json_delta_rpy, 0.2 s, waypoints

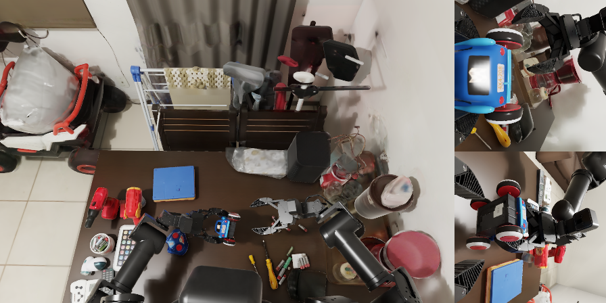R 346 -95 228, -5 92 -39, 99 9 9, 79. L 321 0 179, -7 -94 -33, -93 18 -32, 76. Camera 72 -22 1327, 45 2 -89, 2 -100 -2

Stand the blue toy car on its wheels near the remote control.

{"right": {"position": {"x": 0.1, "y": 0.2, "z": 0.0}, "rotation": {"roll": 0.0, "pitch": 0.1, "yaw": 0.0}, "grip": 0.76}, "left": {"position": {"x": -9.2, "y": 9.7, "z": -7.5}, "rotation": {"roll": 7.5, "pitch": -5.0, "yaw": -4.8}, "grip": 0.33}}
